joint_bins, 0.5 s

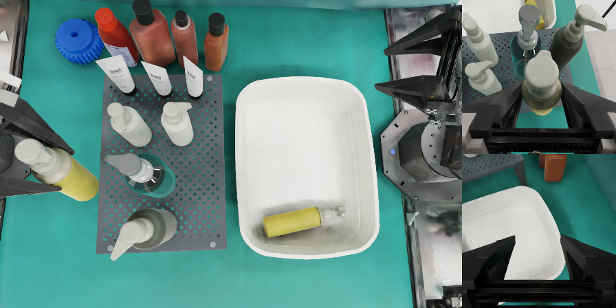R joints -17 -58 47 -5 55 5, 78 -261 278, 27 68 -69, 93 -36 1, 54. L joints -12 -41 32 -4 50 -5, -74 177 325, -21 -72 -67, -98 16 14, 40. Camera -127 -8 691, 18 -5 -98, 0 -100 5

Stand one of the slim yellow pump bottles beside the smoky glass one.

128 128 128 128 128 128 215 126 132 149 132 95 145 0
